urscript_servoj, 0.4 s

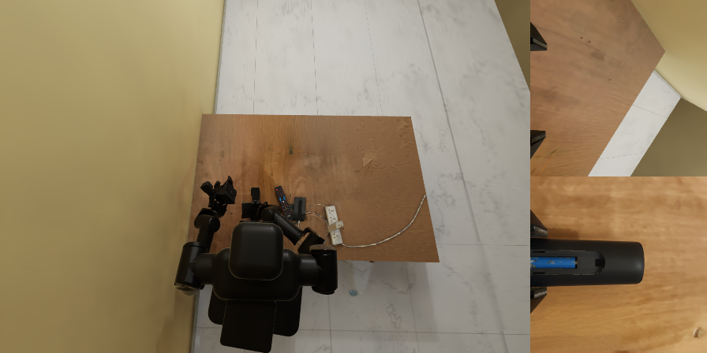R joints -9 -6 52 -81 -71 35 -64, 329 39 64, 33 2 -94, 3 -100 -1, 44. L joints 22 15 -5 -116 50 22 27, 450 221 220, 87 0 -50, 25 -86 44, 71. Camera 66 -30 1509, 30 1 -95, 2 -100 -1
servoj([-0.1603, -0.1080, 0.9096, -1.4101, -1.2445, 0.6107, -1.1089]) # right
rq_move(147) # right
servoj([0.3909, 0.2607, -0.0888, -2.0178, 0.8686, 0.3753, 0.4741]) # left
rq_move(81) # left

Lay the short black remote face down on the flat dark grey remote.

servoj([-0.1947, -0.0958, 0.9763, -1.3111, -1.2416, 0.5402, -1.0507]) # right
rq_move(193) # right
rq_move(79) # left
